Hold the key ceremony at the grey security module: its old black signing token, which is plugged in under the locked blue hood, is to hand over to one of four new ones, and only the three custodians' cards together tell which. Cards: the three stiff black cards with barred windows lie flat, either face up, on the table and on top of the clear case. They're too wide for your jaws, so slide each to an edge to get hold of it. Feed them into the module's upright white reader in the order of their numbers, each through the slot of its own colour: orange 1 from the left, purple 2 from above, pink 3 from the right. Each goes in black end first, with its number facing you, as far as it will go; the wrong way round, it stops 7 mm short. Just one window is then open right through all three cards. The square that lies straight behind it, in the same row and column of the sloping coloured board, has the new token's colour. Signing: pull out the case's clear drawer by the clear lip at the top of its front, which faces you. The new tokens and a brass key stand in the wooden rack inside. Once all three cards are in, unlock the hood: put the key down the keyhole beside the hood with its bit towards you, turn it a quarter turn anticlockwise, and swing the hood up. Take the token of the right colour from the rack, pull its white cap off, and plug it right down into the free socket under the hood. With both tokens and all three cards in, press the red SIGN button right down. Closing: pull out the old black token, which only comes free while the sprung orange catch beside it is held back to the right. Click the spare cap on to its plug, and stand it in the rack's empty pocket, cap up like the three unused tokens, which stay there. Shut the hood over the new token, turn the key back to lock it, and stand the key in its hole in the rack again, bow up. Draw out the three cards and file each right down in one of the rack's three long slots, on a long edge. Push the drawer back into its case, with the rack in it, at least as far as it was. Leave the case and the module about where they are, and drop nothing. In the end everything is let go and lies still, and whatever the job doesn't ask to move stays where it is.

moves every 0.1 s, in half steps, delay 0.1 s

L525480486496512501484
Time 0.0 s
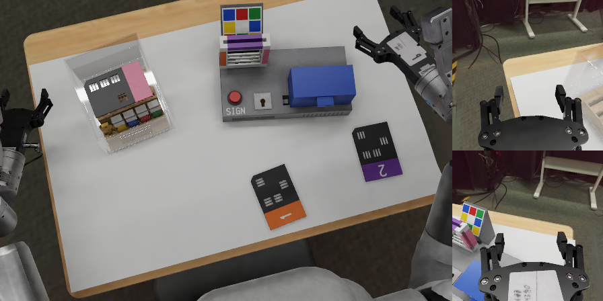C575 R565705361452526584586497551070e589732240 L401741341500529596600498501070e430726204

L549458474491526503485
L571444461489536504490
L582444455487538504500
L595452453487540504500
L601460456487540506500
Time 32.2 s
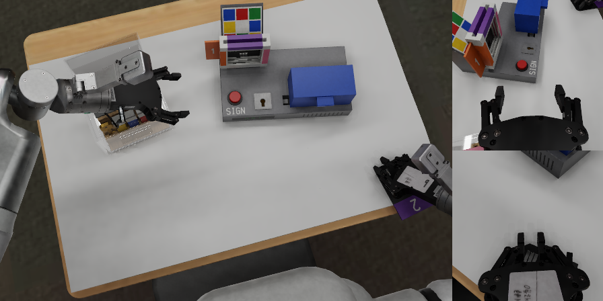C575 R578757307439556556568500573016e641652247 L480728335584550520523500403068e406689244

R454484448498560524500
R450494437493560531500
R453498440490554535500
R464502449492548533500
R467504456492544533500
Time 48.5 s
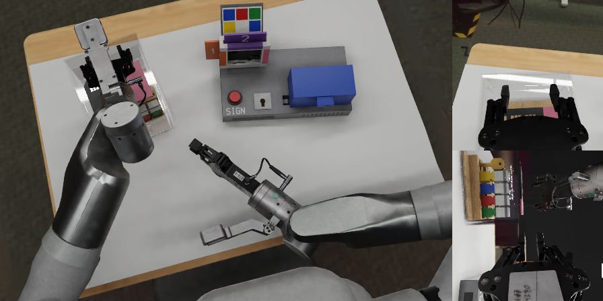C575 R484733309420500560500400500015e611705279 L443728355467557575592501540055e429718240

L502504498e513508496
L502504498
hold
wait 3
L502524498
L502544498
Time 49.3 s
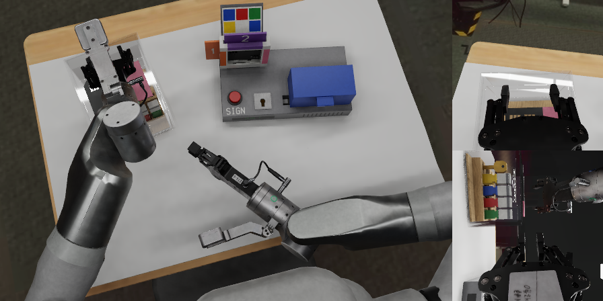C575 R484733309420500560500400500015e610706279 L443729355467557575592500540055e432719239

L501544496
L501528496e516514486
L504512487e521518483
L512510476
L516502462
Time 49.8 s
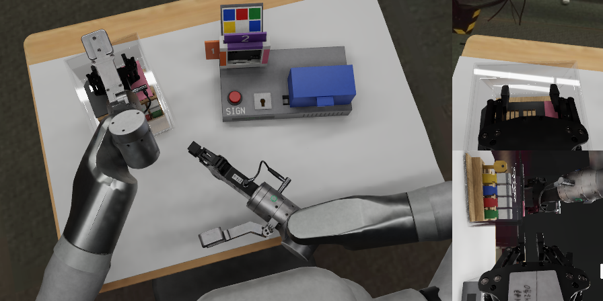C575 R484733309420500560500400500015e610706279 L444736352467558575592501540055e434723234

L522502451
L525504445e530528454
L525504445e538530452
L527506448
L522506451
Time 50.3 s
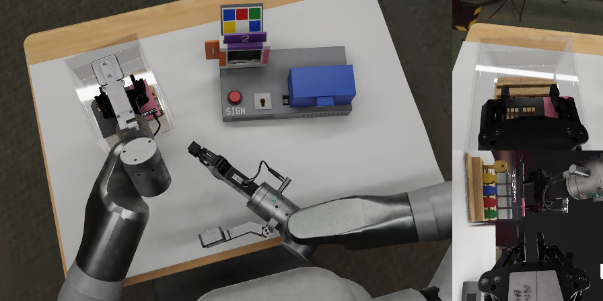C575 R484733309420500560500400500015e610706279 L449735340467558575591501540055e439727226

L515502472e523514473
L506504489e521510485
L502502498
L500502498
hold
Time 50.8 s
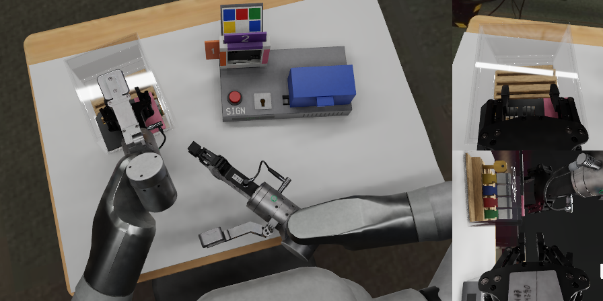C575 R484733309420500560500400500015e610706280 L451736336467558575592501540055e442729222

hold
R484504512 L499492504500500500514
R469508525 L497482508500500500514
R458508536 L495468507498512502510e509502508
R453510539 L493458503496524501500e491496505
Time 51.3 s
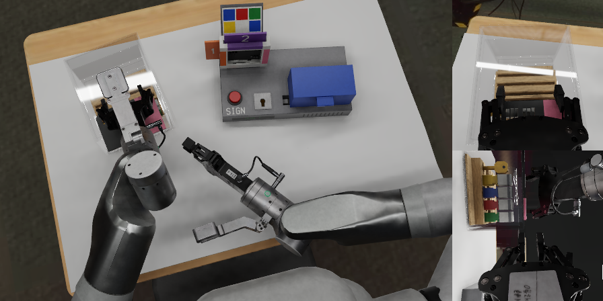C575 R478735315420501560499400500015e605708282 L451732337472559575594502534068e436726222

R456506535 L488464496493546507500
R460502532 L481472495491564517500
R465498527 L467474492492562525500
R470498521 L468476495495556528500e334368489
R473500518 L474480496497554532500e357352493
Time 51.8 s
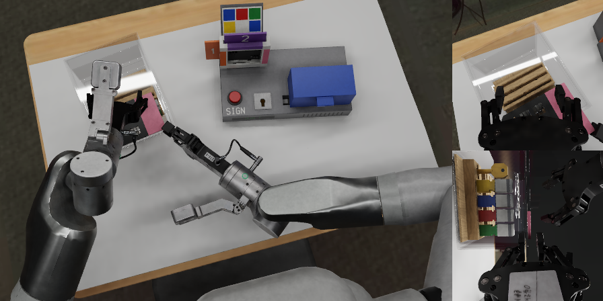C575 R470736321420500560500400500015e598710284 L451727335504563578598513484068e416713220

R475500516 L468484495496552536500
R486500510 L474486496496552536500
R495500503 L476484496498554538500
L478484496497558542500
L478484496497560544500
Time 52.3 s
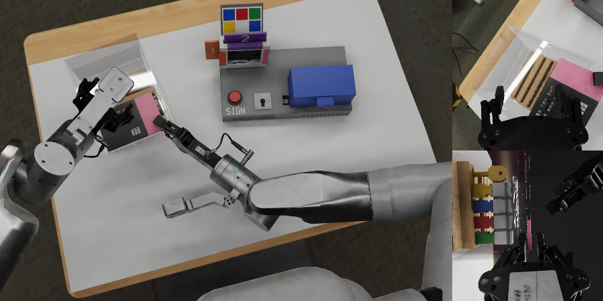C575 R467736323420500560500400500015e595711286 L448725333521570568568540438068e395684221

L480482499496560546500
L480482499494560546500
L484480499492560545500
L488480500492560545500
L490480500492560545500
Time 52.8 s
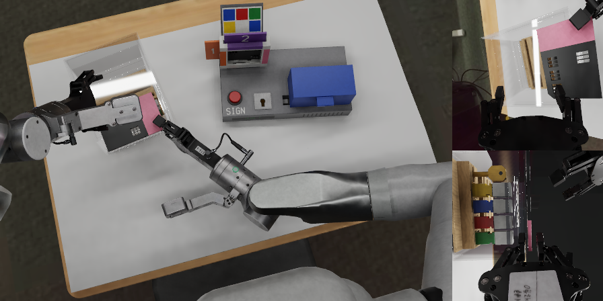C575 R467736323420500560500400500015e595711286 L444722331523584549504550414068e394671228

L490480498489560543500
L492480497485562542500
L492478499483562542500
L492476497479562539500e530418564
L494474497478562537500e541374561
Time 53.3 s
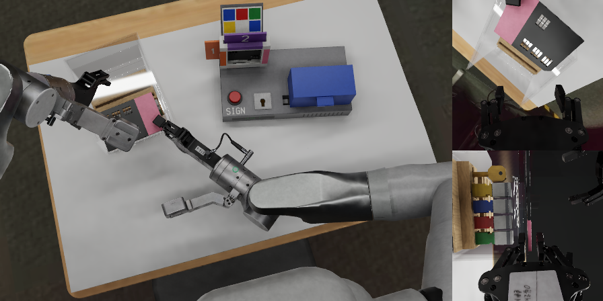C575 R467736323420500560500400500015e595711286 L443719328512596524439526425068e399659242

L483466493476558535500
L484464489473556530500
L486466489479544517500
L485468491485532506500
L489482494492516501500
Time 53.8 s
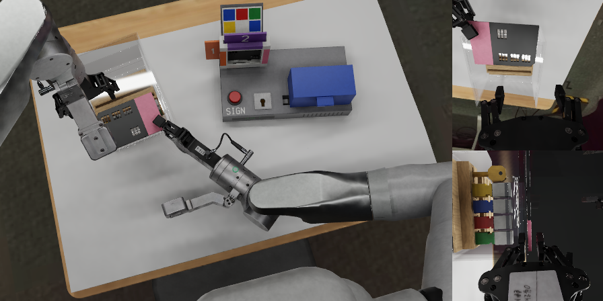C575 R467736323420500560500400500015e595711286 L442712324501600500409501458068e410637252

L494492501
L498498500
hold
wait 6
R500500500500500500485
R500500500500500500485
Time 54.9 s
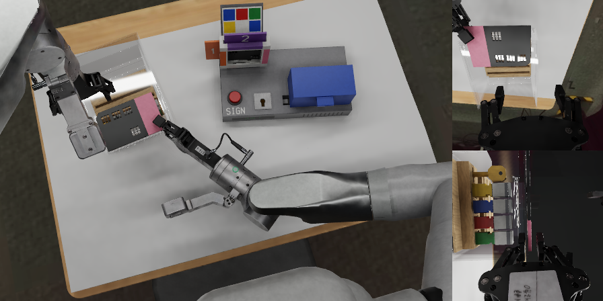C575 R467736323420500560500400500008e595711286 L441711325500600500408500460068e411634252

R500500500500500500492
hold
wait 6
R500486500
R500472500
R521452508500496502496 Le514474498
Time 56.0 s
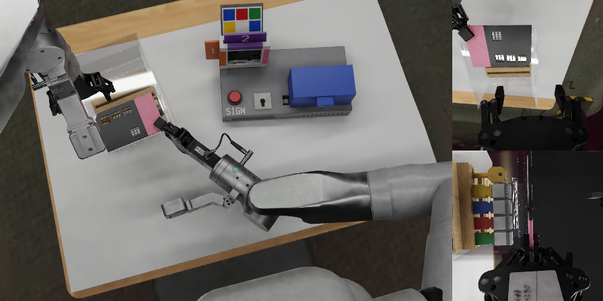C575 R466734323420501560499400500004e598708286 L441711325500600500408500460068e412633252

R540440515 Le518466499
R575436527498496502496 L496496501
R595436526493492503496
R613442537490494500496
R614444535488496500496 Le520470499
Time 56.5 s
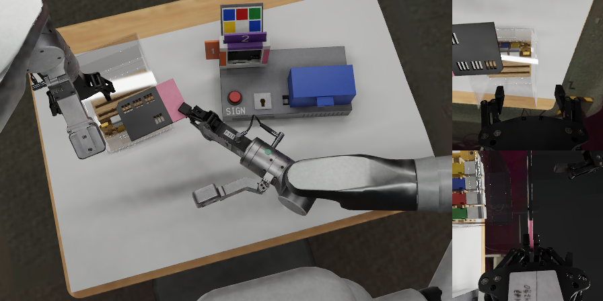C575 R484720327416503554501400507004e615695283 L441711324500600500408500460068e414629252

R617450538484500499496e595416439 L519522495e524470504
R617456538478500498496e584414431 L528540488
R619464538472502495496 L550566480
R619468540470504495496 L563578476
R618472544464504494496 L561576474
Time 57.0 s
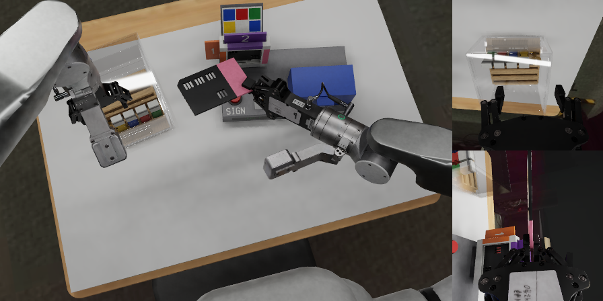C575 R513711335415517550500405532004e634674268 L450722322500600501409501459068e417628255

R620478546459504491496 L555568477
R623488555455508489496 L533556485
R620496558449510488496 L518548491
R610510559442510484496 L505528497e491526507
R599518561440510482496 L501512496e489520502
